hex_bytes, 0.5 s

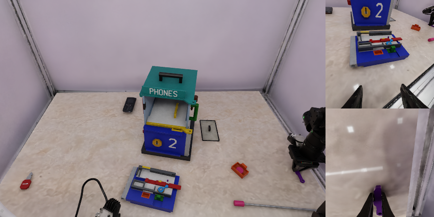R 487 651 436, 0 100 0, 100 0 -9, 12. L -101 617 237, 50 39 77, 86 -15 -48, 60. Camera 664, 0 65 76, 100 0 0

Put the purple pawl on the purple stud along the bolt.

75E7145C77F47F97A4FFF8008008008008008005BF
